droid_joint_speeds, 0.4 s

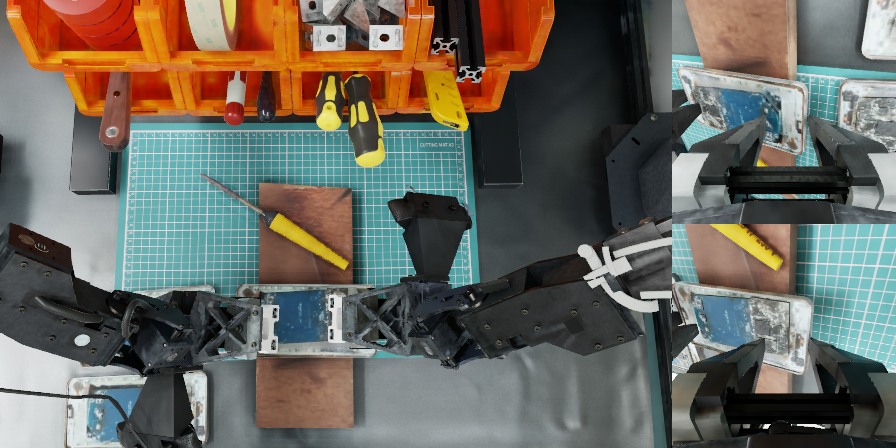R joints 25 13 27 -21 31 133, -146 -65 56, 3 39 -92, -2 -92 -39, 39. L joints -26 12 29 23 28 48, -150 73 52, -1 -41 -91, 4 91 -41, 39. Camera -151 -9 689, 18 -4 -98, -2 -100 3

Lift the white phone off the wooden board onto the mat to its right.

[-0.02, -0.39, 0.51, -0.04, -0.13, 0.01, 0.30, 0.26, 0.21, -0.41, -0.26, 0.13, 0.44, 0.31]
